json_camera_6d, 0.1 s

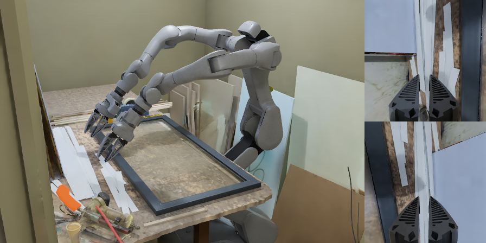R -460 55 1927, -60 80 0, -69 -52 -51, 32. L -338 150 1663, -60 80 1, 69 51 52, 32. Camera 816, 0 -94 -34
{"right": {"position": [-0.460, 0.055, 1.927], "rotation": [0.406, 0.309, -0.860, -0.688, -0.516, -0.510], "gripper": 0.032}, "left": {"position": [-0.338, 0.150, 1.663], "rotation": [-0.409, -0.318, 0.855, 0.686, 0.512, 0.518], "gripper": 0.032}}

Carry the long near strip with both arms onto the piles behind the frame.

{"right": {"position": [-0.460, 0.055, 1.929], "rotation": [0.404, 0.312, -0.860, -0.688, -0.515, -0.511], "gripper": 0.032}, "left": {"position": [-0.337, 0.152, 1.662], "rotation": [-0.408, -0.312, 0.858, 0.689, 0.511, 0.513], "gripper": 0.032}}
